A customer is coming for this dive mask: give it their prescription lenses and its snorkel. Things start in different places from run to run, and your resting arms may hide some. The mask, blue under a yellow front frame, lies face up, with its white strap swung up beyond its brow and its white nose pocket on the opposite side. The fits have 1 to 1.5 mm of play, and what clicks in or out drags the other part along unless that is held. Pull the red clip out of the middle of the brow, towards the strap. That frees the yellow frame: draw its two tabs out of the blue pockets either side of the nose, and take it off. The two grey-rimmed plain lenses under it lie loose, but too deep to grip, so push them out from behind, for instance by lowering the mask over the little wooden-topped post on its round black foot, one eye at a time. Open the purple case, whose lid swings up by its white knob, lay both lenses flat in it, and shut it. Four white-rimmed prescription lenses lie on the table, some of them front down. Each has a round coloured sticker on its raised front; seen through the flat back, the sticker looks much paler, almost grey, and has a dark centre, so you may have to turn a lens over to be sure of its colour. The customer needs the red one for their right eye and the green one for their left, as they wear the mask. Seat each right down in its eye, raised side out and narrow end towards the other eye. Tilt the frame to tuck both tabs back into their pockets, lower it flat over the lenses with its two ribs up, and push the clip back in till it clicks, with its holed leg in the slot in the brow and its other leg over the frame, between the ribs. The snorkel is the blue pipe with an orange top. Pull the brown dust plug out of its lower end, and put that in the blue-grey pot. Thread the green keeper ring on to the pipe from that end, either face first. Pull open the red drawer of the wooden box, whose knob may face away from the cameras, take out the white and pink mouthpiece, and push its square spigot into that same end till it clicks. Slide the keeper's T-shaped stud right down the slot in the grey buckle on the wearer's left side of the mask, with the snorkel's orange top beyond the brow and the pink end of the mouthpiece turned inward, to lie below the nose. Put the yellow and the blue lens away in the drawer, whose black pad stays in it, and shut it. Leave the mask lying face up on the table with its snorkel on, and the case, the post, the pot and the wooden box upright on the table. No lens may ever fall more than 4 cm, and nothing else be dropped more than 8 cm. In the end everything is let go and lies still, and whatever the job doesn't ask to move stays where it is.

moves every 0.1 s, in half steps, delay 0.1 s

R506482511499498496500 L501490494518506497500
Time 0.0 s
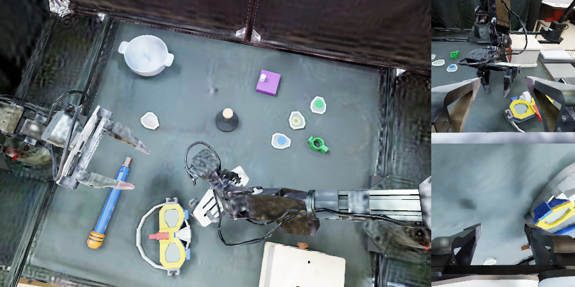C575 R498673268449584519433475431061 L472628274590527466533509594060

R510464522499494492500 L500480488536514495500
R526448562497488484479 L503480471562528492478
R532432596497486482479 L504486458582540491478
R547438629494484477487 L505500450590550493487
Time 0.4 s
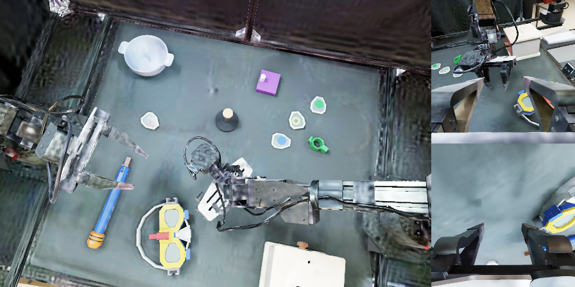C575 R503671273458589515436482425048 L472628272587534465542483589046

R556444644493482473500 L504510448593554497500
R562454653492480471500 L506514448586556500500
R564462653492480471500 L504518448582558503500
R566480654494478469500 L504524448578560503500
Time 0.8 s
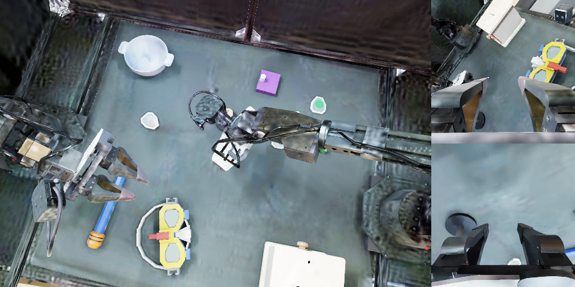C575 R515664301477597505446491416041 L473631263574557464567436537039

R566488654494478469500 L504526446576564506500
R565494650496478468500 L504530446573568509500
R565500647496478468500 L502534449569572511500
R558504632498478470500 L500540449564574514500
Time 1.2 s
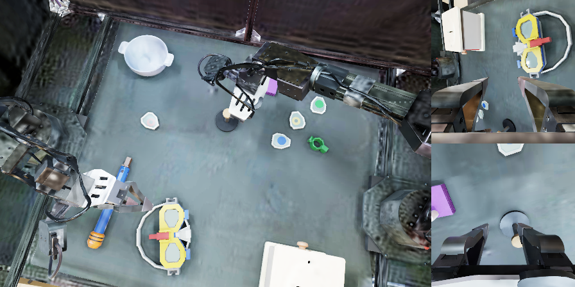C575 R528665326498600498458497409041 L473638255556577470572437472039

R551506619499480474500 L500542449560576515500
R541510598500482478500 L500550449557580520500
R535514585499486482500 L501558451554582524500
R522516561500490488500 L500566455546580528500
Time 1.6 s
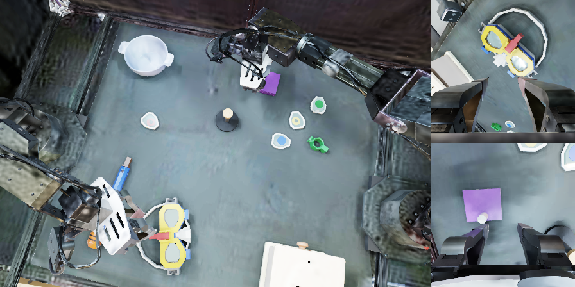C575 R537670343515599496469501405041 L474650247533593481549467419039

R512516542500492492500 L498572458541576531500
R505504526502494498500 L498568466530562529500
R499494515 L499560472521548526500
R496484511 L501544482511526516500
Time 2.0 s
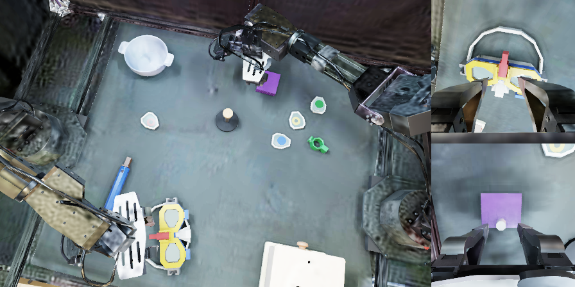C575 R539674347520598495473501404041 L474664241510599494514493401039

R498484511 L500534488506514509500
R496484509 L500514490500506502500
R498484511 L500498490
R498488509 L502490489
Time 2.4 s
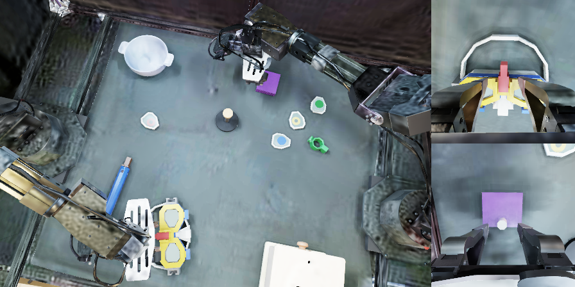C575 R538673348519598496473501404041 L473670241505600497509497400039

R499490504 L500488492
R498492502 L499488492
R498494500 L499488492
R498494500 L500488492
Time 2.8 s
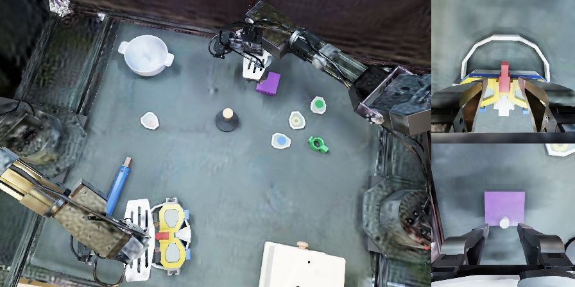C575 R538673349519598496473501404041 L473670240505600497509497400039

R498494500 L503488493
R498494500 L502490498
R500494500 L502494500
R500494500
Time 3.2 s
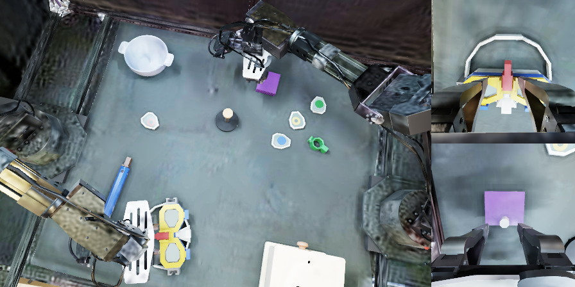C575 R538673349519598496473501404041 L473669240506600496508496400039

R500494500
hold
hold
hold
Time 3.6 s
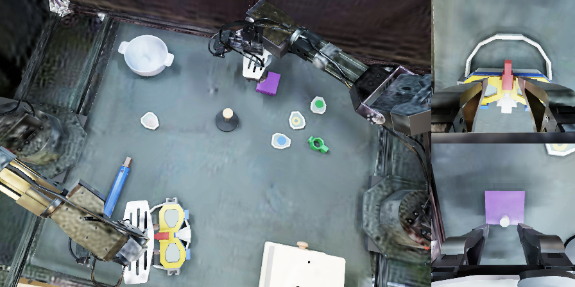C575 R538672349518598497473502404041 L473669240506600496508496400039

hold
R504512497500500498500 L494512503503500504500
R509520496497502496500 L491524504505500507500
R511526494497502494500 L487536507506500511500
R513532493495502493500 L485542509508500511500
R511528496495500495500 L487532507506500509500
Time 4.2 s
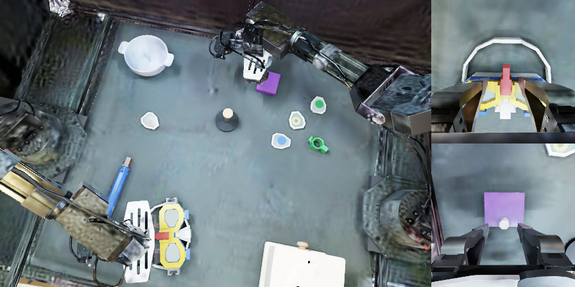C575 R539673348519598496473501404041 L472672240502600498508498400039

R507524497497502494500 L491518504503500506500
R507524497497502494500 L494512503
R506524497 L494510503
R505524495 L496510503
R505524495 L496510503
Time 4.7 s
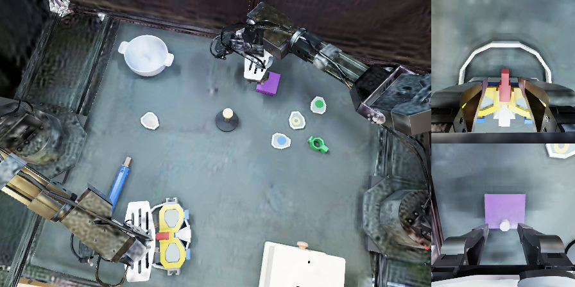C575 R539674348520598496473501404041 L472674240500600499508499400039

R505518495 L496508503
R504512497 L498504502
R502506498
hold
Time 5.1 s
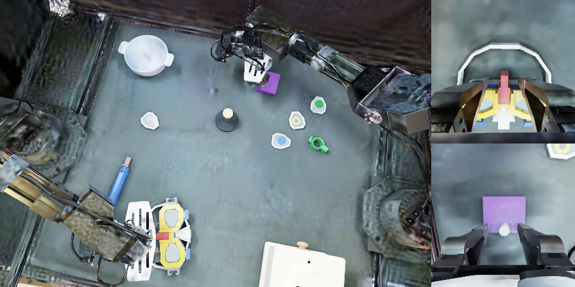C575 R540676348521598494473500404041 L471674241500600500508500400039

hold
hold
R498500500500500500460 L498500500500500500461
R498500498500500500460 L498500500500500500461
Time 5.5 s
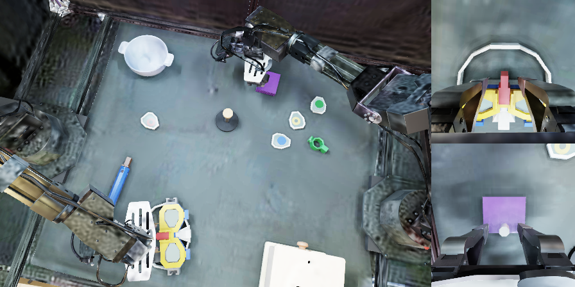C575 R540676348521598494472500404034 L471674241500600500508500400032

R498498500500500502474 L498500500500500500475
R498500500500500502487 L498500502500500500491
R498500500500500502487 L498500502500500500492
R498500500500500502487 L498500502500500500492
R500492500505498517490 L501482506500484498492
R502484500508498533490 L506464509499466496492
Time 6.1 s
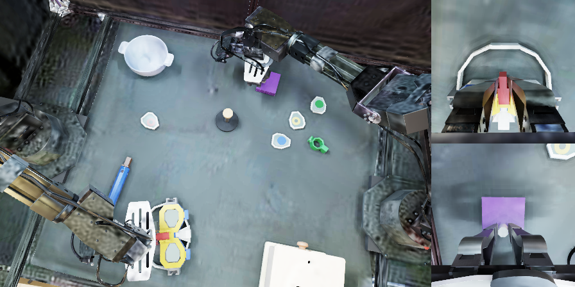C575 R540677348519598495473501404013 L471674241500600500510500401009

R504478499512498542490 L516454519497432494492
R506472501513500544490 L526454528495408493492
R508470500513502546490 L535458536493394493492
R511470502515502546490 L538464540493390493492
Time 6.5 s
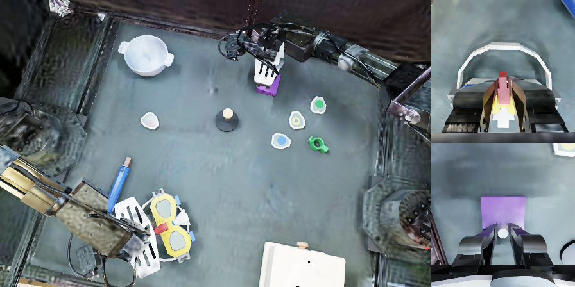C575 R541675347494600501474500403013 L473669245501600499558498418009

R511472502515502546490 L540468541491388496492
R513472502515502546490 L540470539491390496492
R513474502513504546490 L542470539491390496492
R517476503513504546490 L544470536491390494492
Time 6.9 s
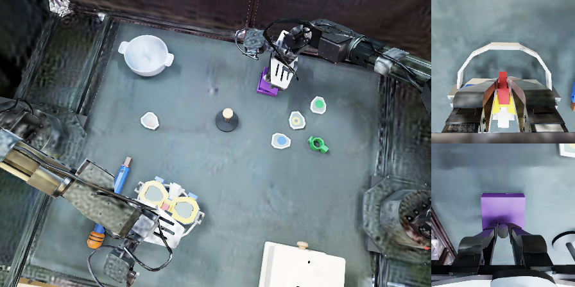C575 R542672346467594508475500403013 L477666254502600497597497475009

R516478501513504546490 L546472536491390494492
R516478501513506546490 L546474538491390496492
R518482501511508547490 L548474540491390496492
R519482503511508547490 L546478540491390496492
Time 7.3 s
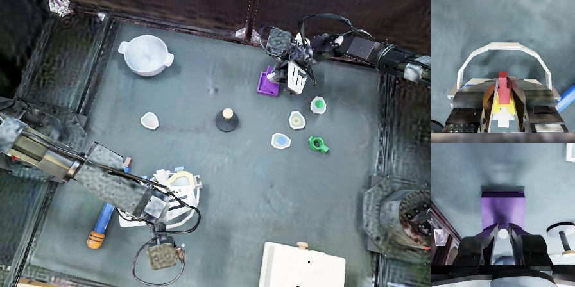C575 R544669345443581515477501403013 L481664261505600496590498543009

R521484502509508547490 L546484540493390497492
R520486500509508547490 L546488540493390497492
R520488500507508548490 L547490542493390497492
R520490498507506548490 L547490544493392497492
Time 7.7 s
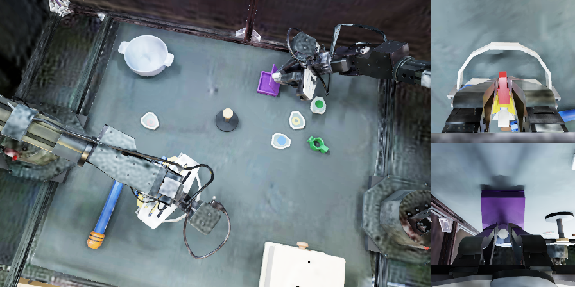C575 R547667345423561521476503403013 L486664268506600496541501591009

R520498498507504548490 L547492544493392497492
R522502496507504548490 L547494544493392497492
R520504496505504548490 L545498544494390499492
R522506496505504548490 L545498544494390499492
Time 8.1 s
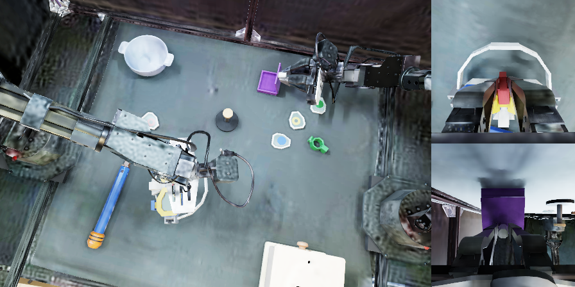C575 R550665344410536525474503403013 L490665275507600497474504596009

R521506494507502548490 L545502544494390499492
R521506494509502547490 L545504544496390499492
R516504497504502530490 L543508545496392501492
R509504496499502515490 L543512543496392501492
